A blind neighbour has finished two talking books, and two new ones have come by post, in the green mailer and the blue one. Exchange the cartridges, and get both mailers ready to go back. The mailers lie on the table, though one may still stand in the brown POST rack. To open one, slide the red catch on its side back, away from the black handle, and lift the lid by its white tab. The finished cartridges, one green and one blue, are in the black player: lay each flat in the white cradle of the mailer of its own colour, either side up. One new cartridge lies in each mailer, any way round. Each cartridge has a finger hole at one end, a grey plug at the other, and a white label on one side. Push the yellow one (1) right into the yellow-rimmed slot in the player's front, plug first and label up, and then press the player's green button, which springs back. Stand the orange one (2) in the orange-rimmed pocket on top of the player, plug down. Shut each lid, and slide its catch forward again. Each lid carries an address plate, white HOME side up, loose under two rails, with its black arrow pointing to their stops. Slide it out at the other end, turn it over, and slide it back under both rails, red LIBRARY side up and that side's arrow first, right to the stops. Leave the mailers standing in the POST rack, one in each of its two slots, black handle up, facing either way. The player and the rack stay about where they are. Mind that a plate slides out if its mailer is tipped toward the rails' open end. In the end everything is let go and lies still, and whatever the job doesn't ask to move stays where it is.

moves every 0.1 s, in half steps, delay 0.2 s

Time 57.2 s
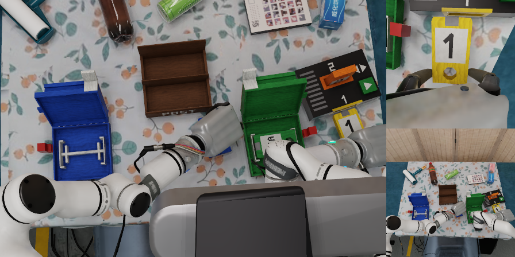C578 R592757292490599513594505534054e581677259 L513762300489598515587502549078e439668259

hold
hold
R520512498 L497514506
R541524494 L497530508
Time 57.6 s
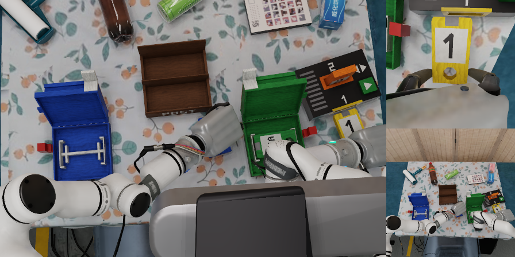C578 R592757292490599513594505534054e582677259 L513762300489598515587502549078e439668258

R533526495 L497538506500502500500
R512522503 L500536504
R497526512 L500520504500502500460
R495532514500498502490 L502506500500500500460
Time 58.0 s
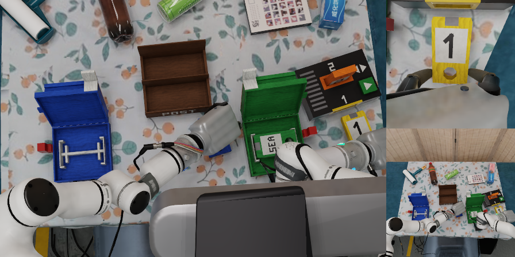C578 R598761292490599513594504534054e584678257 L512768302489598516588502548078e440673257

R493522513 L504500500500500500460
R495512510 L502500500500500500460
R495504514 L502500498500500500460
R490502517 L502500498500500500460
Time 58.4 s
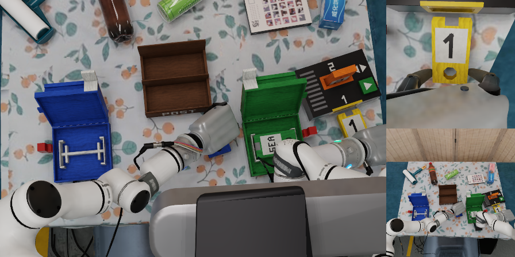C578 R597766295489599513594505535054e581681257 L512770302488598516588503548055e440675256

R490500521
R490502521
R488502525
R487500531
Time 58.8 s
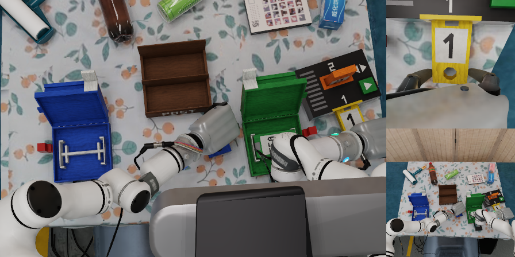C578 R596766298490599513594505535054e578681258 L512770302488598516588503548055e440675256

R490500517502500500526
R495500506502500500526
R500500500500500500520
R498502500500500500505
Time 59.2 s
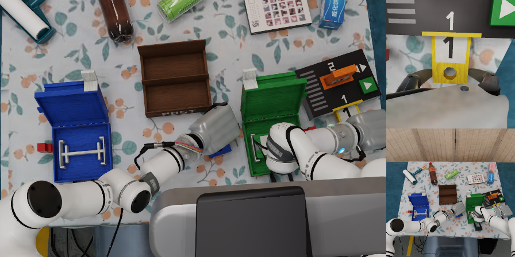C578 R594766303489598514594505535059e575681259 L512770302488598516588503548055e440675256

hold
hold
hold
R503506488504502498500
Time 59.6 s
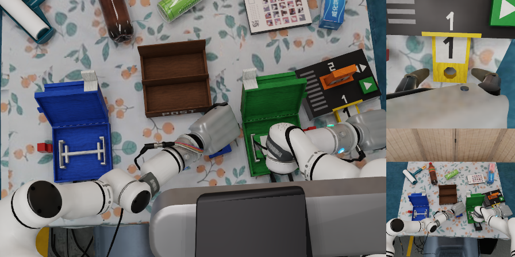C578 R594766303490598514594505535066e575681259 L512770302488598516588503548055e440675256

R506510478506502499500
R509512473504502498500
R505506484
R505506486502502498500
R505508486504502498500
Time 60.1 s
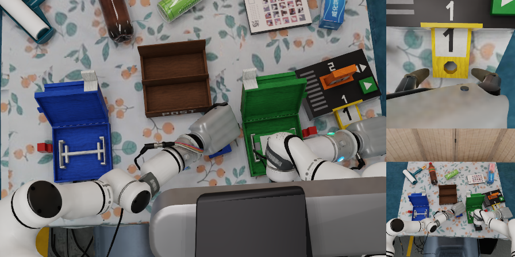C578 R595768300490598518594503534066e576683258 L512770302488598516588503548055e440675256

R506510482502502498500
R506508482502502498500
R505506484504502498500
R503506486
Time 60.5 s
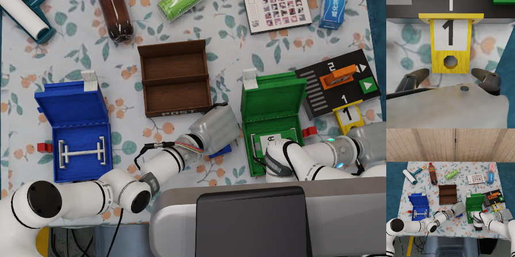C578 R596769298492597521595501532066e577685257 L512770302488598516588503548055e440675256

R503504490500500500460
R502502496500500500460
R502500498500500498484
hold
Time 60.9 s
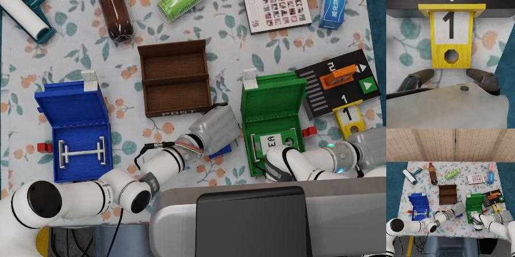C578 R596770296492597523595500532041e577686256 L512770302488598516588503548055e440675256

hold
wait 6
R497500508 L500478500
R495500516 L500456500
R492498519 L498460504
